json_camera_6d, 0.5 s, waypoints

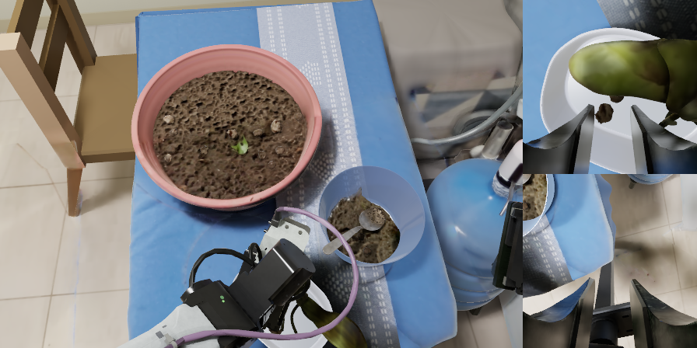R 319 120 621, 11 -4 99, 98 17 -10, 31. L 7 194 774, 23 -5 97, 91 37 -20, 32. Camera 824, -2 -44 -90
{"right": {"position": [0.319, 0.120, 0.621], "rotation": [0.160, -0.985, -0.061, 0.981, 0.166, -0.105], "gripper": 0.031}, "left": {"position": [0.007, 0.194, 0.774], "rotation": [0.348, -0.928, -0.131, 0.908, 0.369, -0.197], "gripper": 0.032}}

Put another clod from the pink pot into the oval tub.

{"right": {"position": [0.319, 0.120, 0.621], "rotation": [0.160, -0.985, -0.059, 0.981, 0.166, -0.105], "gripper": 0.031}, "left": {"position": [0.007, 0.137, 0.699], "rotation": [0.298, -0.874, -0.383, 0.851, 0.425, -0.308], "gripper": 0.033}}
